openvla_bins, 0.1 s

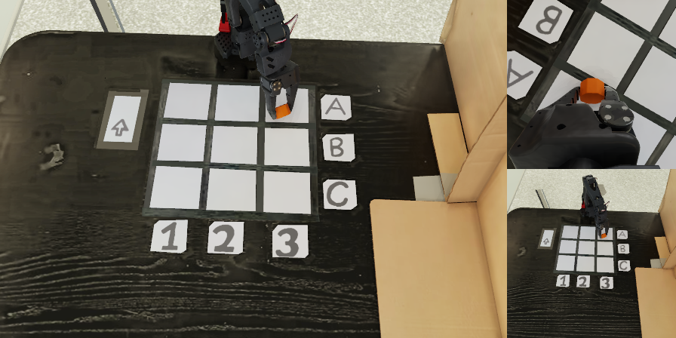R 55 -114 972, 16 77 62, -87 40 -27, 28. Camera 803, 3 -52 -85

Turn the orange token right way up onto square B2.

125 131 128 108 139 128 33
